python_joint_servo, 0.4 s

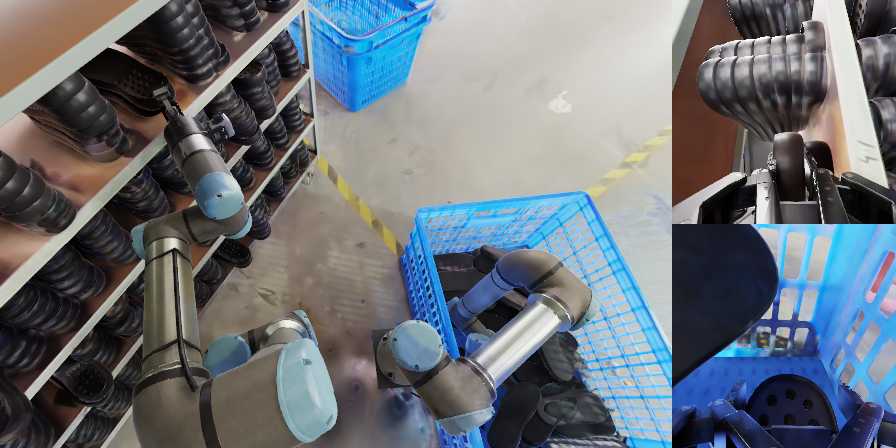R joints -149 -184 -103 152 -51 140, -210 -460 75, -82 15 -55, 10 99 12, 88. L joints -72 -69 -128 17 100 -90, 490 288 940, 88 47 -1, 0 -1 -100, 29. Camera -117 -40 1452, 47 -2 -88, -8 -100 -2
right.servo_j([-2.596, -3.204, -1.796, 2.657, -0.894, 2.439])
right.gripper.move(0.088)
left.servo_j([-1.253, -1.212, -2.238, 0.299, 1.744, -1.563])
left.gripper.move(0.029)

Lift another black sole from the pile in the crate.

right.servo_j([-2.617, -3.142, -1.885, 2.854, -0.906, 2.396])
left.servo_j([-1.235, -1.216, -2.240, 0.285, 1.727, -1.580])
left.gripper.move(0.022)
